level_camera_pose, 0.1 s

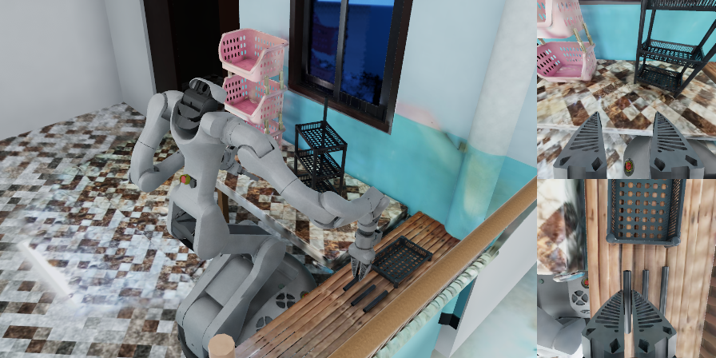R 365 1411 1358, -2 100 -1, 69 0 -72, 16. L -100 1280 1912, 50 70 50, 71 0 -71, 119. Base. Camera 1469, 0 56 83, 100 0 0
R591853590498600499569500428016 L475820728550570550571500429119 B500500500

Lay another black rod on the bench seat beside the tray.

R590858589495600497569501428000
